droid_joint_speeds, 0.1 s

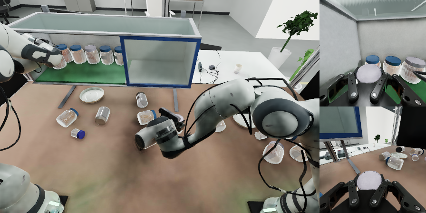R joints 46 47 24 -95 -78 86 143, 461 -93 122, 72 -59 -37, -64 -77 0, 72. L joints -10 20 24 -101 -152 161 147, 785 719 365, 96 11 -25, 12 -99 0, 71. Camera -144 34 822, 71 -1 -71, 2 -100 3

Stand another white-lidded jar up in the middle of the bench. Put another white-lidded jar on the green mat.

[0.00, 0.05, -0.01, 0.02, -0.01, 0.01, 0.02, 0.30, -0.20, 0.06, 0.23, -0.03, -0.01, -0.07, -0.09, 0.31]
